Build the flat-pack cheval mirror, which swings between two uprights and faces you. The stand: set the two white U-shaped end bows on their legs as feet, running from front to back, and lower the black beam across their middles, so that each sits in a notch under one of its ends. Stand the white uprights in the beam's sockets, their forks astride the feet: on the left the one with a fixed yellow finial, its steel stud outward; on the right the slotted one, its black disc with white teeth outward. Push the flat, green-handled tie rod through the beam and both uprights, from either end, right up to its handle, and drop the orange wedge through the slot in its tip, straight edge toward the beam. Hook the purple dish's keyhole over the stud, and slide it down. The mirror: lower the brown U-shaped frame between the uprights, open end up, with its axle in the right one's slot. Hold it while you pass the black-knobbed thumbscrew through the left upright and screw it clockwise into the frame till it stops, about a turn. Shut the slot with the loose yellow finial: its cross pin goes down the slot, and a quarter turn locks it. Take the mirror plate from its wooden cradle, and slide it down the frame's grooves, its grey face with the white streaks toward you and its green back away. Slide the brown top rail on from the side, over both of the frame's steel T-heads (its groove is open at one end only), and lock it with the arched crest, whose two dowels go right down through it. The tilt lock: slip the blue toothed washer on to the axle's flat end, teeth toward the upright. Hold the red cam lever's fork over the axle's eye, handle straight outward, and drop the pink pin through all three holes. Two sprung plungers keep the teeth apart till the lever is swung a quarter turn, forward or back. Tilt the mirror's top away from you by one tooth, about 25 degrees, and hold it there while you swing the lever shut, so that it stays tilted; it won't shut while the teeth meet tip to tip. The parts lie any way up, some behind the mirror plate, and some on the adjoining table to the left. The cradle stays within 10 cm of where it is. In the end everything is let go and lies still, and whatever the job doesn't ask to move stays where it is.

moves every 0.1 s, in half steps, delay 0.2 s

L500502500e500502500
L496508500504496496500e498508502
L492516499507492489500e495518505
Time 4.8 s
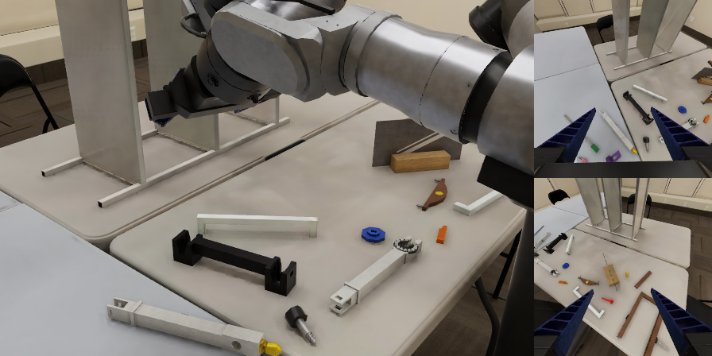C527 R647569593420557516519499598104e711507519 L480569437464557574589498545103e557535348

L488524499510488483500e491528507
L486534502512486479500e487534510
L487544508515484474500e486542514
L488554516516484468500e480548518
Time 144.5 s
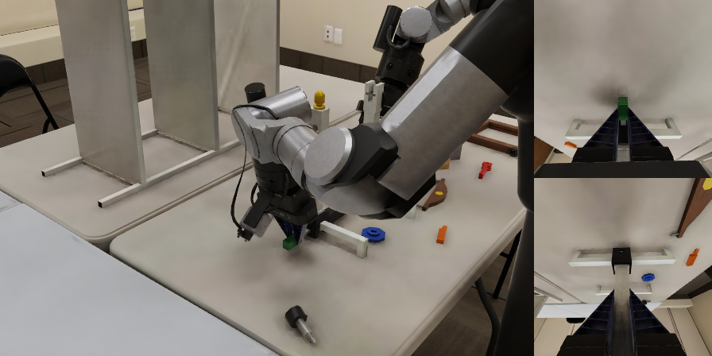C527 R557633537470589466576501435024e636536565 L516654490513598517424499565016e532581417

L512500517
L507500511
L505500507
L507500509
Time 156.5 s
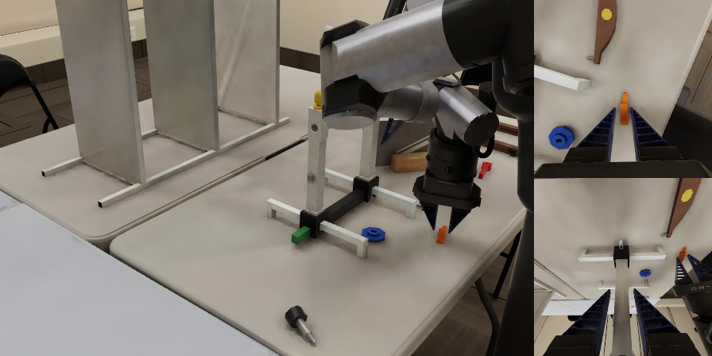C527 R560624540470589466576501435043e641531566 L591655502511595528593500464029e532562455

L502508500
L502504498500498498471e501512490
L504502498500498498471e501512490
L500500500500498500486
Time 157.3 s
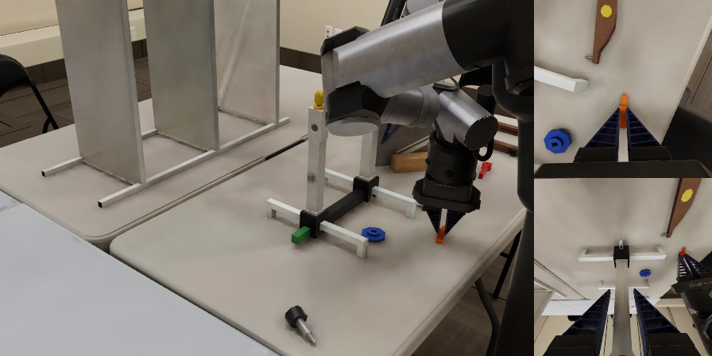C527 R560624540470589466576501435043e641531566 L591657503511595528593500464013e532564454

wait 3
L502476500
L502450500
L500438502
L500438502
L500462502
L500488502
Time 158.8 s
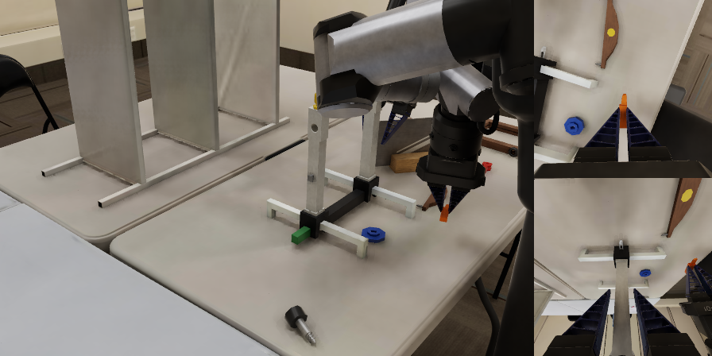C527 R560624540470589466576501435043e641531566 L591645503511595528594500465013e529558455

L506472519505476487490e493500493
L505464524504470485490e491500489
L504458530506464483490e491500489
L504452534506458479490e490500487
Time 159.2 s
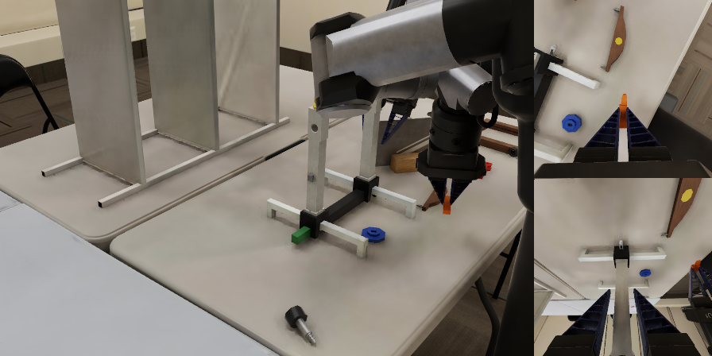C527 R560624540470589466576501435043e641531566 L592640506513594532597494479013e528558454

L500444536507454475490e488500483
L496438539507450473490e486500482
L493434539507448471490e488500481
L489430540508446469490e486500480
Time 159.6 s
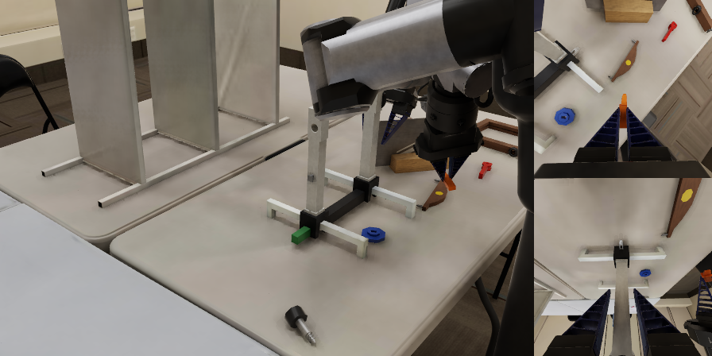C527 R560624540470589466576501435043e641531566 L592630513516590541597478511013e526558451

L482428538508446469490e486500480
L478426537508448469490e487500479
L474426535508448467490e487498479
L471428532508450467490e487498477
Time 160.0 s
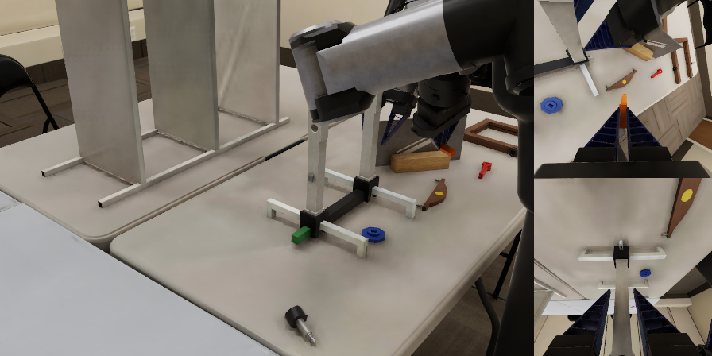C527 R560624540470589466576501435043e641531566 L589615521517584552577456546013e523557447

L469428526508452467490e487498479
L468432522508454469490e487498479
L468436520509460471490e490498481
L470442516507464473490e492500481
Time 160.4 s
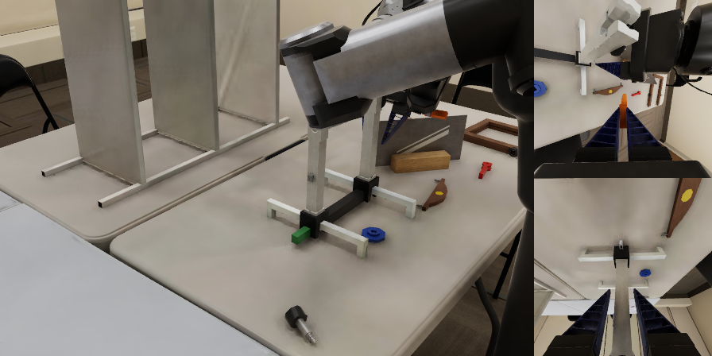C527 R560624540470589466576501435043e641531566 L582600527515577563542438566013e520557443

L469448514507468475490e492500483
L475456509506474479490e492498485
L479464507504478483490e495498489
L486474504505484487490e497500490
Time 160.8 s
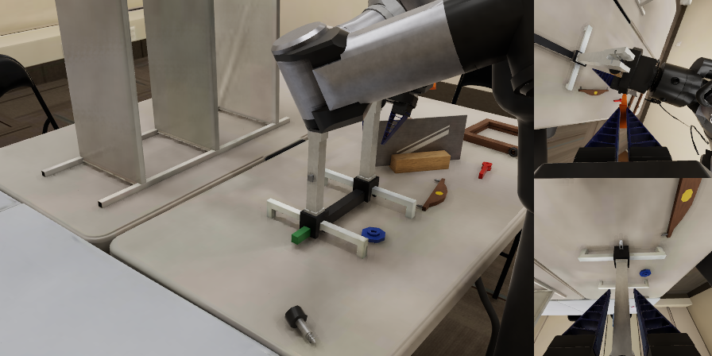C527 R560624540470589466576501435043e641531566 L576588531512571570510429570013e519557439

L492486501503492492490e497500492
L496494500e497500494
hold
hold
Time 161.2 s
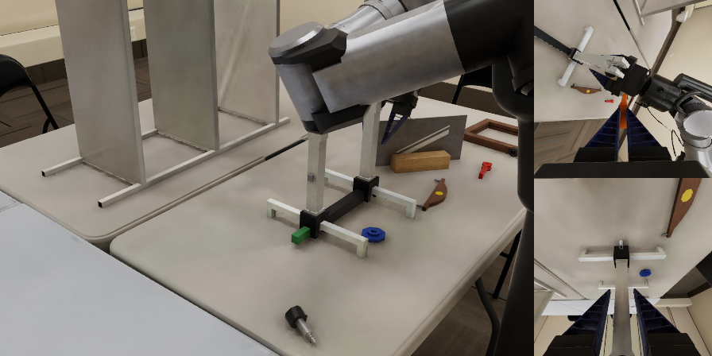C527 R560624540470589466576501435043e641531566 L573584531510568572498427569013e518556438

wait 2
L498500502500498498490e500502500
L495496509501492494490e502504504
L490492517500482486490e505506507
L485488524502474480490e507508511
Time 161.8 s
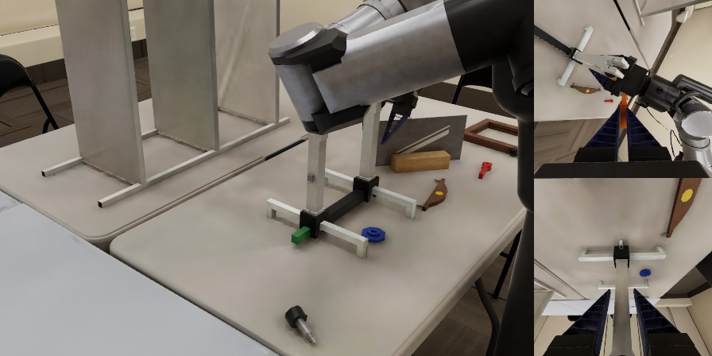C527 R560624540470589466576501435043e641531566 L573584532510568573496427568013e518556438

L479486531503468475490e509510511
L476484535503464471490e512512513
L472482538502460466490e514514514
L468482538504458461490e516514514
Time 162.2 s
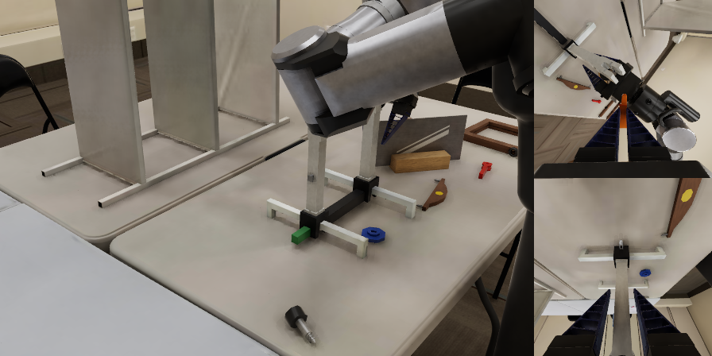C527 R560624540470589466576501435043e641531566 L569581537506565575470429564013e520558440

L466484536504456461490e516516514
L464486534503454459490e518514516
L464486532505454459490e516514514
L463488530505456459490e516514514
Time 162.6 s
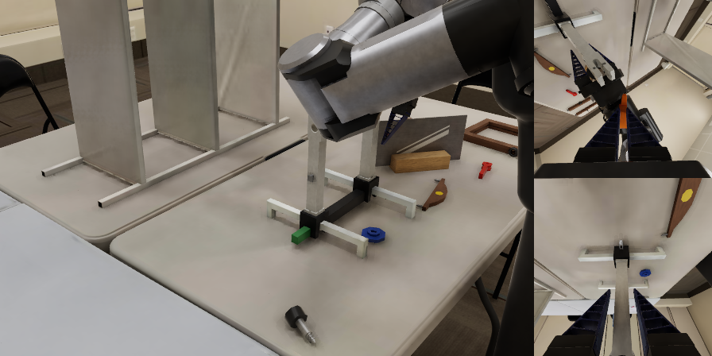C527 R560624540470589466576501435043e641531566 L562577545500563578432443546013e523561443

L469492526504460461490e516512514
L468494522504464465490e516512512
L474496519504470469490e513510509
L478498515503474475490e511508509
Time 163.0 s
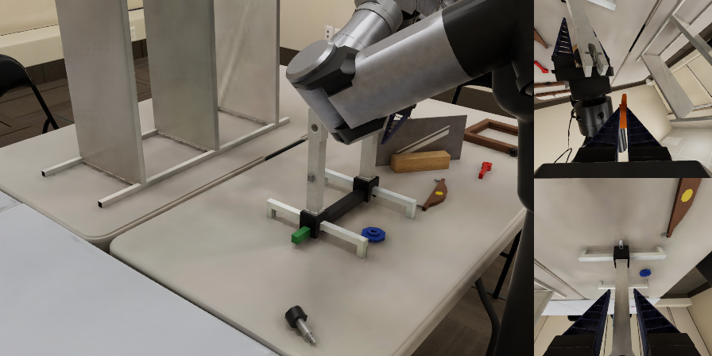C527 R560624540470589466576501435043e641531566 L555575551493561579408466519013e526563445

L483498510502480482490e509506507
L491500505501490490490e506504503
L496500502e502502500
hold
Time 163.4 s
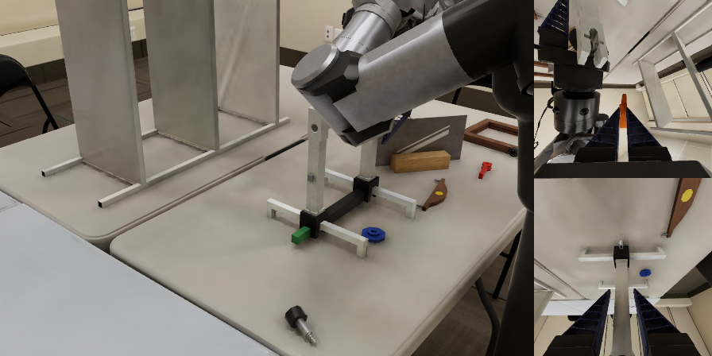C527 R560624540470589466576501435043e641531566 L551574553490561579402482502013e528565447

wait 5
R500476500
R500450500
R498438502
R498438500
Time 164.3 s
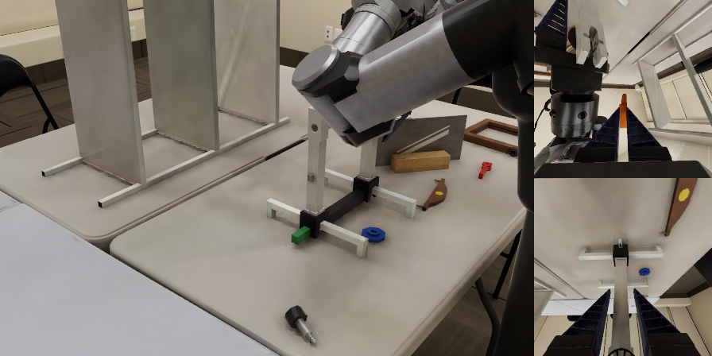C527 R560621540470589466576500435043e641529566 L551574553490561579402482501013e528565447

R500464500
R500488500
R502500500
hold
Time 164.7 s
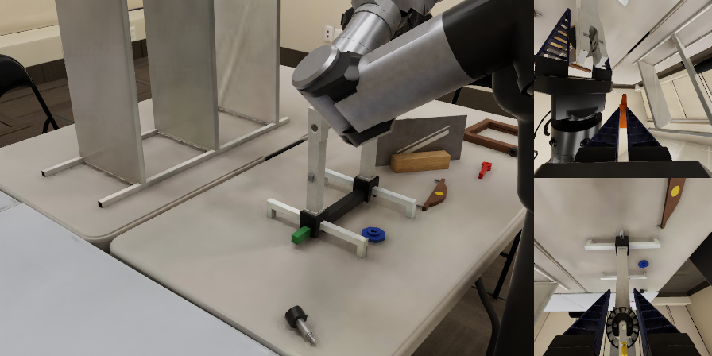C527 R560611540470589466576501435043e643524566 L551574554490561579402482501013e528565447

hold
R504490514497508494500e502494500
R507456543494526485500e506476499
R509410575489548477500e514458496
R510374583483558476500e521448493
R514362571479558478500e523448491
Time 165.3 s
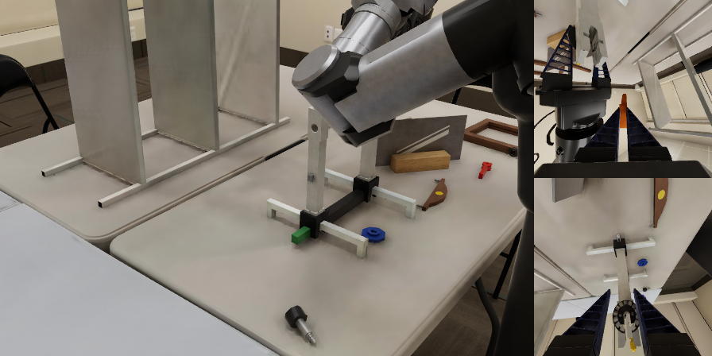C527 R562605545474590466566491425043e644521566 L551574554490561579402482501013e528565447

R516374552480550484500e521456491
R512416531487532491500e515472494
R504466514496512496500e506490497
R500492504
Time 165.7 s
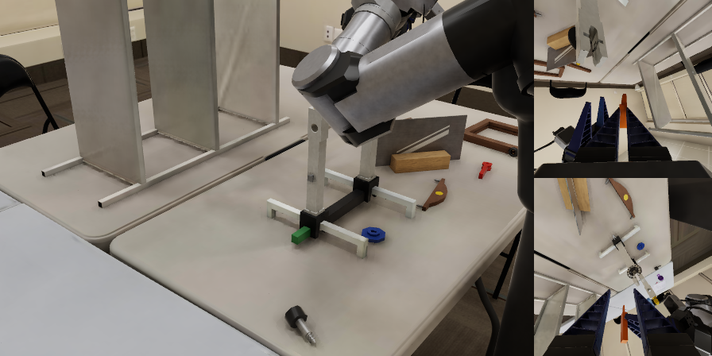C527 R565580557474589463531471409043e648512565 L551574554490561579402482501013e528565447

hold
hold
hold
R494492503500504500500e500498500
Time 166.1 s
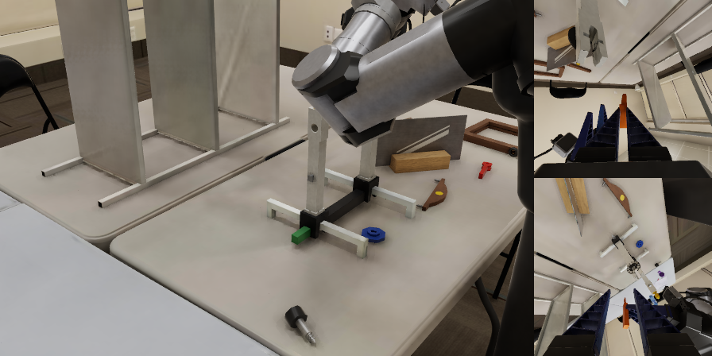C527 R565577558474589462528470409043e649510564 L551574554490561579402482501013e528565447

R478470501498516500500e498492498
R460444499496526502500e498486496
R451432498496530504500e495482495
R457436495496526504500e497482494
R473456495496516504500e498488496
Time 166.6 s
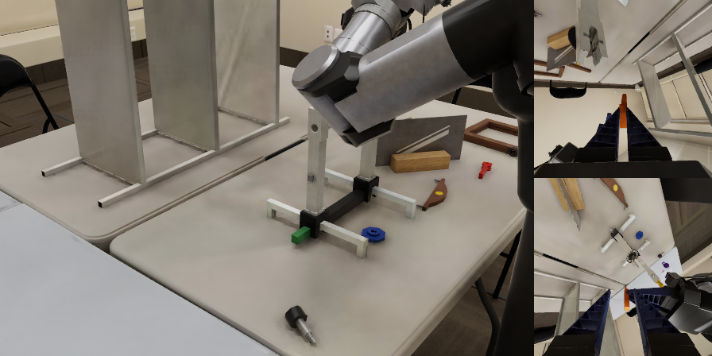C527 R560570558468588465514467407043e648509564 L551574554490561579402482501013e528565447

R488482497498506502500e500496498
R498496498
hold
hold
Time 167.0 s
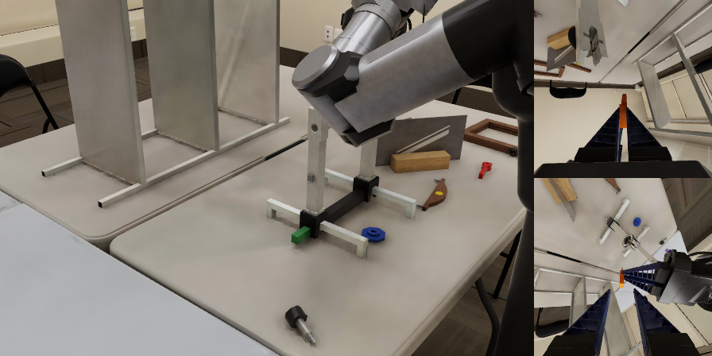C527 R555562558463587466505466406043e648506563 L551574554490561579402482501013e528565447

hold
R498504498500500500484
R496510496500500500484
R496514496498500500491
R498514496
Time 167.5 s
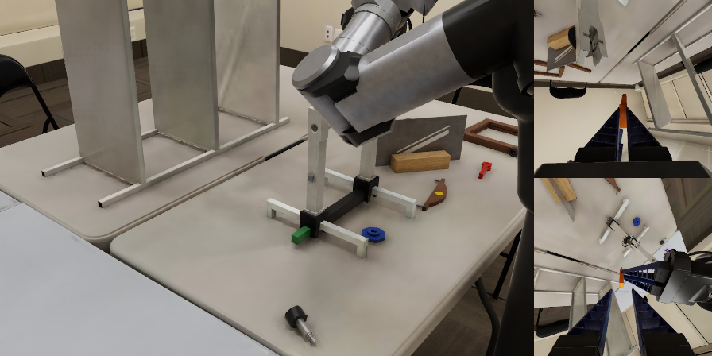C527 R555563557463587466505466406032e648507563 L551574554490561579402482501013e528565447

R496510498
R496510496
R496510498
R498510498
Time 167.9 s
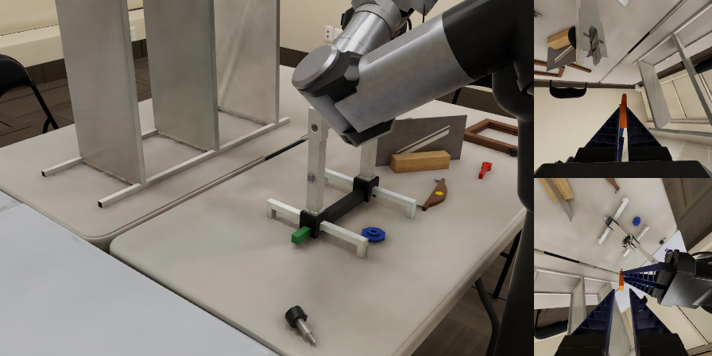C527 R554564557463586466505465407027e647507564 L551574554490561579402482501013e528565447

R498510498
R498510496
R498510496
R498510496
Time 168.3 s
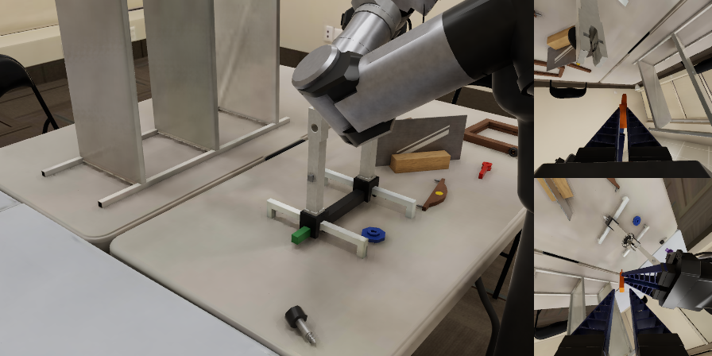C527 R554566556463586465505465407027e647508564 L551574554490561579402482501013e528565447

R498510498
R498510498
R498510496
R498510496
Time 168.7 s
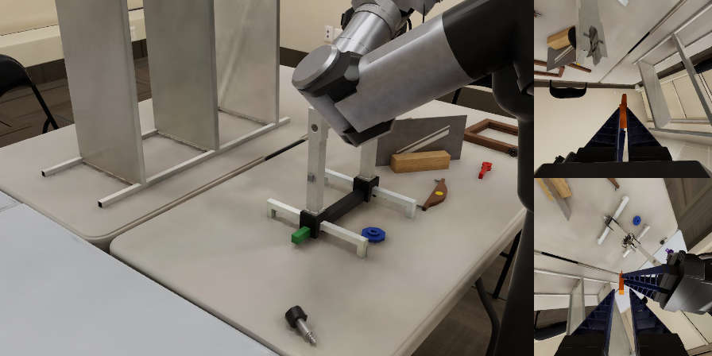C527 R553567556463586465505465407027e647508564 L551574554490561579402482501013e528565447

R498510496
R498508498500500500473
R500506500500500500473
R500504500500500500487
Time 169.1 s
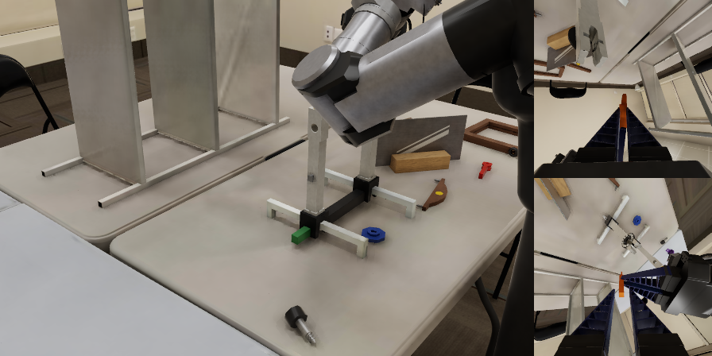C527 R552568555463586465505465407020e646508564 L551574554490561579402482501013e528565447

R500502498500500500492
R500502498500500500492
R500502498500500500492
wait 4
L500500500502500500514
L500500500502500500512
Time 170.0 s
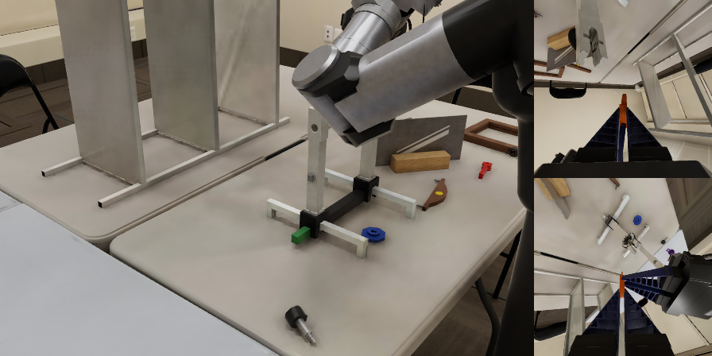C527 R552569555463586466505465406009e646509564 L551574553490561579402482501013e528565447

L500500500500500500508
hold
hold
hold
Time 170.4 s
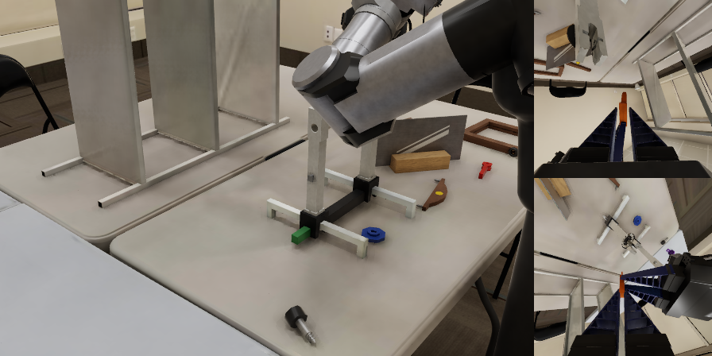C527 R552569555463586466505465406009e646509564 L551574554490560579402482501024e528565447

L502490482
L504478467
L502480480
L501492494
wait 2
